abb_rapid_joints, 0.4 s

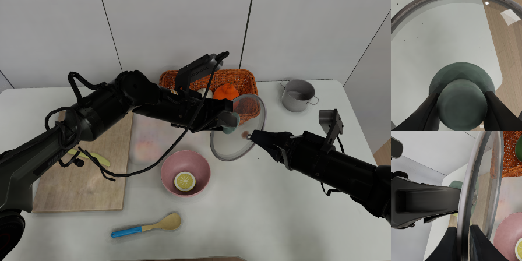R joints 1 62 -32 92 44 -51, 293 -152 289, 66 68 -30, 18 -54 -82, 9. L joints -35 108 -94 -46 48 3, 345 -90 268, 12 -78 -61, -32 -62 72, 31. Camera 11 -11 750, 55 -3 -84, -5 -100 0
T_ROB_R: MoveAbsJ [1.1,62.2,-32.2,91.7,43.7,-51.0], vmax, fine, tool0;
T_ROB_R: g_MoveTo 8.7;
T_ROB_L: MoveAbsJ [-34.5,108.5,-93.7,-46.2,47.6,3.0], vmax, fine, tool0;
T_ROB_L: g_MoveTo 31.2;

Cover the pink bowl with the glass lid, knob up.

T_ROB_R: MoveAbsJ [1.2,62.5,-32.2,92.0,44.1,-51.6], vmax, fine, tool0;
T_ROB_R: g_MoveTo 40.0;
T_ROB_L: MoveAbsJ [-34.5,108.4,-93.3,-46.6,46.8,3.4], vmax, fine, tool0;
T_ROB_L: g_MoveTo 0.0;
